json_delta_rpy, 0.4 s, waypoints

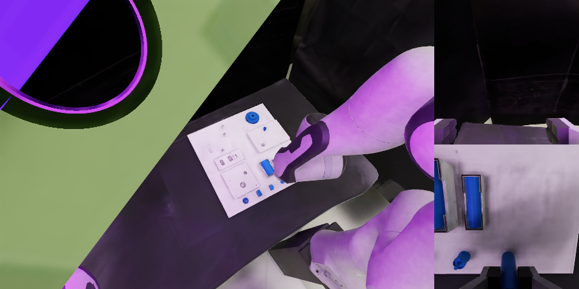R 272 -335 50, -17 2 -99, -12 -99 0, 15. L 463 259 495, 85 2 -53, 1 -100 -2, 78. Camera 197 71 813, 39 -26 -89, -55 -83 0

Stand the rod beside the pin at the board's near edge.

{"right": {"position": {"x": -3.2, "y": -0.2, "z": -4.3}, "rotation": {"roll": -0.3, "pitch": 0.5, "yaw": 0.4}, "grip": 0.00}, "left": {"position": {"x": 0.0, "y": 0.0, "z": 0.1}, "rotation": {"roll": 0.0, "pitch": -0.1, "yaw": 0.0}}}
